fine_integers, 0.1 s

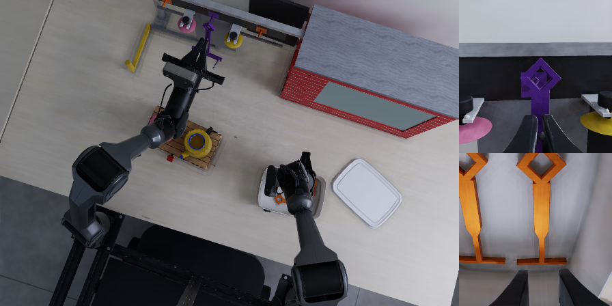R 304 -216 62, 6 -33 -94, 98 19 0, 21. L 531 163 234, 99 -5 16, -5 -100 0, 6. Camera 180 -35 1232, 12 4 -99, 34 -94 0
30447,-21561,6154,18212,22034,-3168,2134,53067,16340,23383,20133,-513,23598,573

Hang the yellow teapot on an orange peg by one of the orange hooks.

30488,-21549,5933,18223,22020,-3289,2174,53158,16411,23302,20148,-501,23597,0
